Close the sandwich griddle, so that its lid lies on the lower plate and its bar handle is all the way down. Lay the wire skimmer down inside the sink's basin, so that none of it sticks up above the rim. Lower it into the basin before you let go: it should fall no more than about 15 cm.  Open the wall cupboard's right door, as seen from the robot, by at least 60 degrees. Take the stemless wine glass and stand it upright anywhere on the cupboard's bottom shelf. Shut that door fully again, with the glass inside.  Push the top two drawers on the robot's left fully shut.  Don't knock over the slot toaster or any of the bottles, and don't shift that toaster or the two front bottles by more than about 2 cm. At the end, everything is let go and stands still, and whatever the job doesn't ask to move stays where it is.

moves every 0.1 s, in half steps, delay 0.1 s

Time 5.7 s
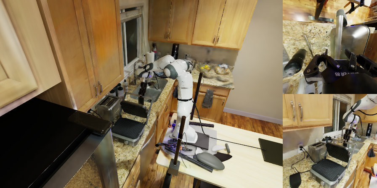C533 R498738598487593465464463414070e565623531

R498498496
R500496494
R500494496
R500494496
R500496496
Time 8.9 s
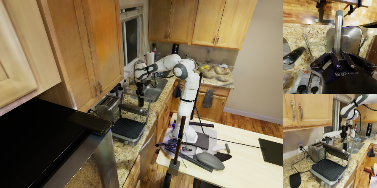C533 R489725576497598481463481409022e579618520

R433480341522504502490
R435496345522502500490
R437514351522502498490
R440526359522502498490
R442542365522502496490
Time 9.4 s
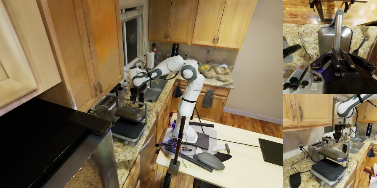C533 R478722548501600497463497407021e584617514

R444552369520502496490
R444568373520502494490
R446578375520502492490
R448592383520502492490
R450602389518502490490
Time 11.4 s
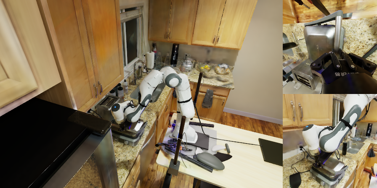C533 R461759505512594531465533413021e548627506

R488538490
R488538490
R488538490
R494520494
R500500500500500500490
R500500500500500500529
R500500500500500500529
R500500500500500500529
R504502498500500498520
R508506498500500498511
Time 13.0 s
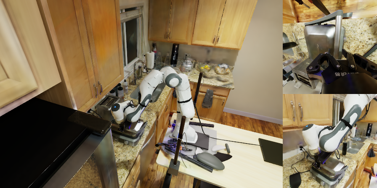C533 R461759505511594532465534413050e548627506

hold
hold
R502464480498498504510
R505426460496496508510
R525402426492490520507
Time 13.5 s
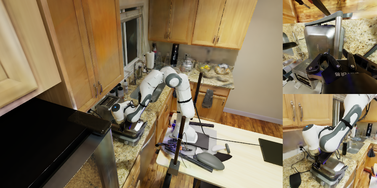C533 R460757503510594532466533412060e552626505

R548390403487484532500
R578414387485480542505
R598442384483478548505
R608482386485480548508
R606510392489480548500
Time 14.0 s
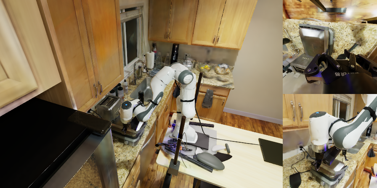C533 R469744481486596524471519406065e569619503

R592536400495484542509
R578554401499486536505
R560570405506490528509
R544582405508492522505
R530604400510494514508
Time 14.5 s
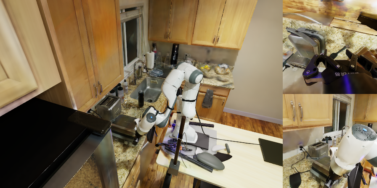C533 R485754463462589526476517405079e575619500

R520624400514496508505
R510640398518500502505
R504654394520500498500
R504666398522502496500
R506678404524502494500
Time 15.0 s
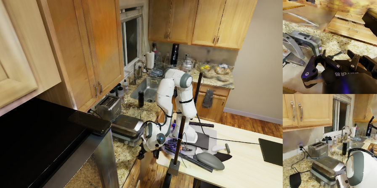C533 R492775449456582536477529407085e553629490

R505686416524504492500
R505694428524504492500
R503698444524506492500
R501702454522508492500
R497704468522510492500
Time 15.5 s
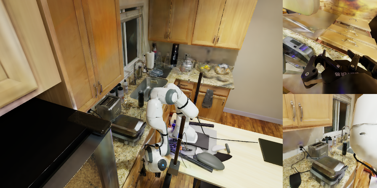C533 R496805438460577549477544413085e532655472

R492704480522510494500
R484702496520512494500
R480702508520514496500
R470692521518516496500
R461682531518516494500
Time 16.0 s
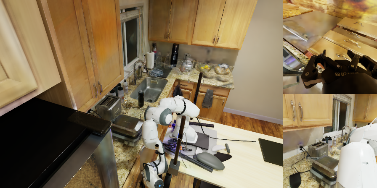C533 R495838439465571561472554420085e526686460

R445638535520508496500
R431594535522500500500
R421554531524492504500
R418528525526486506500
R418514523528484506500
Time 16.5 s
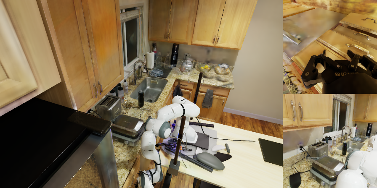C533 R483854447463562569469562428085e528709457

R418512525528482506500
R416512527522484504500
R405510532514488502500
R407508532510492500500
R413504533506494500500e498528512
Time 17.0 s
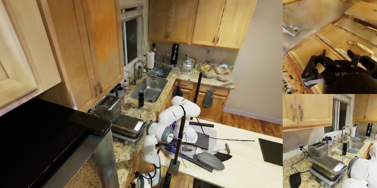C533 R475855449457554573471568433085e531716455

R423504529506494498500e498524512
R434504525504496496500
R500500500500500500500
R500500500
hold
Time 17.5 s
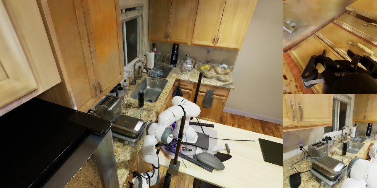C533 R472855450456553573471568433085e531717455

hold
hold
R536492485492506494500
R575484465482510490500
R599450450472516484500
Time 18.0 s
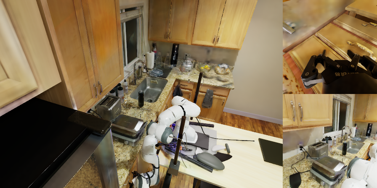C533 R474855448457555572470566431085e530713456

R611418446466520479500
R589372460462520479500
R566340477462518481500
R542316501464514483500
R534306519468512485500e493264578
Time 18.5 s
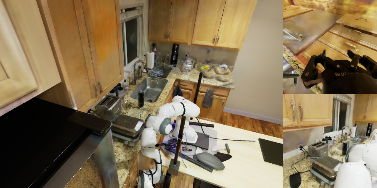C533 R486837435467571563467554422085e527691459

R529304533470508489500e515268586
R529304537470506491500
R529304543472502494500
R525306548472500496500
R519308556474498498500
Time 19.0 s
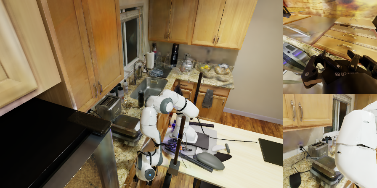C533 R486804436471581551465540415085e530657473

R513310562476496500500
R505312568478496504500
R499314570480494506500
R493316574482494508494
R489318574484494510494
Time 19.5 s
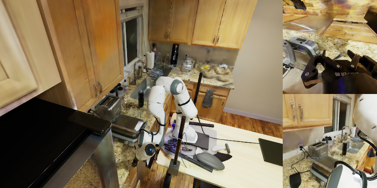C533 R483772446467586540463528411084e548631489

R483318576486494512490
R477320576486494514495
R471320576486494516492
R467320577486492516500
R461320577488492516492
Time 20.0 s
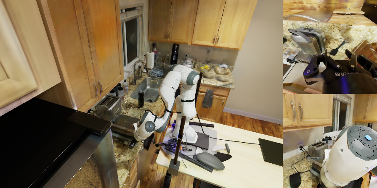C533 R476740459460585535461519410069e576619499

R457322577488494516495
R453322573490494516491
R451326571490494516495
R447326569492494514492
R441324567492494512500
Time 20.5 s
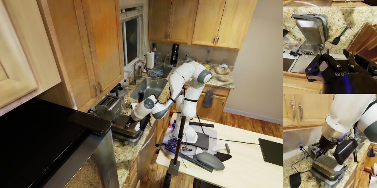C533 R466709473451582530460510409058e596617506

R435324565494494510492
R429326565494494508495
R423330565496494506491
R419334565496494506495
R411340562496494504492
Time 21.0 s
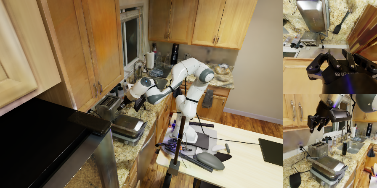C533 R454677488444578528460504409045e601618509

R403346562496494504500
R389356562498494502500
R377366564e396492486
R377388556498494498500
R381406550498494498500
